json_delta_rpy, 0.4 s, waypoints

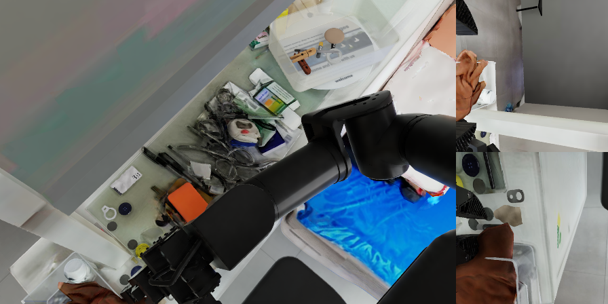R 345 109 28, 32 37 -87, 0 92 39, 20. L 271 232 172, 96 -12 -25, -12 -99 1, 105. Camera 180 36 773, 26 -31 -91, -76 -65 0

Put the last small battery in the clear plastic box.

{"right": {"position": {"x": -0.5, "y": 4.4, "z": -10.7}, "rotation": {"roll": -0.1, "pitch": 0.0, "yaw": 0.0}, "grip": 0.12}}
